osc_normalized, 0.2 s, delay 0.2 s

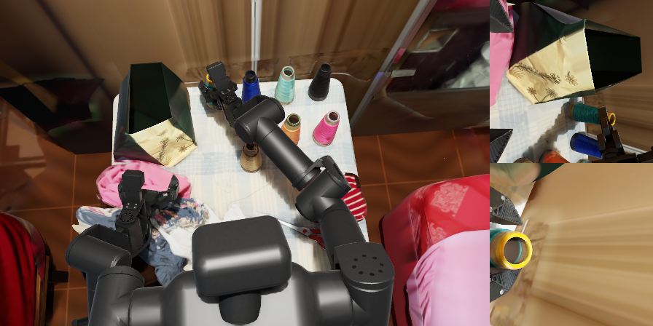R 691 55 144, 74 31 -59, 38 -93 0, 52. L 363 223 230, 78 -12 -62, -16 -99 0, 108. Camera 27 -20 1331, 30 -1 -95, -7 -100 -1

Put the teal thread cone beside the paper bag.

[-0.002, 0.001, -0.002, -0.002, -0.002, 0.003, -0.48, 0.000, 0.000, 0.000, 0.000, 0.000, 0.000, -1.00]
